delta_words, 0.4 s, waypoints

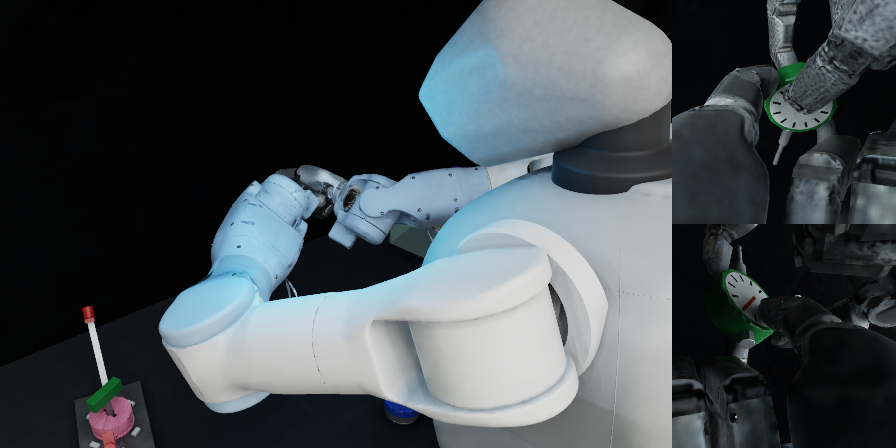R -130 595 995, -92 39 -5, 4 -2 -100, 16, tips -50 -81 195, -47 -102 195, -27 -76 98, -7 -80 92, 11 -87 83. L -130 605 984, 13 5 99, -10 99 -4, 44, tips -52 70 199, -52 127 200, -22 76 100, -3 78 94, 16 85 83. Camera 797, 0 55 84, 100 0 0

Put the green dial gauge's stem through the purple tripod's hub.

R away 1 close 16m500500500l500500500 L right 0 tipaway 0 open 19t496492501i498505500m500500500r500500500l500500500
